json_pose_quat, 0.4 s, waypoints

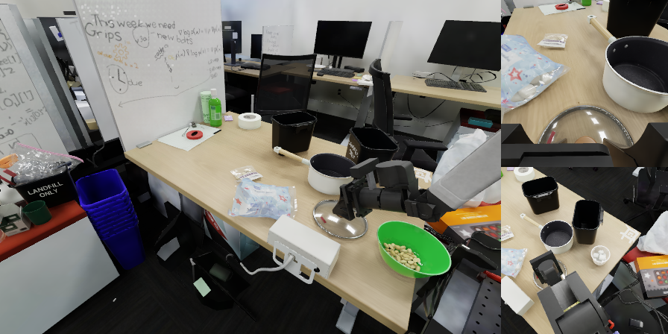R 471 -34 46, 85 -6 -52, -7 -100 0, 52. Camera 259 507 532, 64 -53 -55, -63 -78 1
{"arm": {"position": [0.471, -0.034, 0.046], "rotation": [0.017, 0.872, -0.032, 0.488], "gripper": 0.052}}

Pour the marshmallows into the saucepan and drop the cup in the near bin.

{"arm": {"position": [0.470, -0.035, 0.045], "rotation": [0.018, 0.875, -0.031, 0.483], "gripper": 0.060}}
